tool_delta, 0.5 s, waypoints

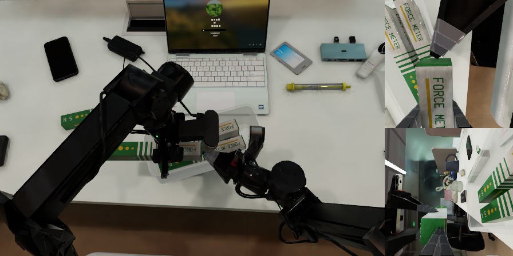R -16 690 283, -86 2 52, 1 100 -2, 0. L -82 672 289, 15 99 -1, -3 -1 -100, 32. Camera 850, -6 89 45, 100 7 0

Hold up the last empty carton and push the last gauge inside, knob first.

R518492461500500497538 L507496503500501498495
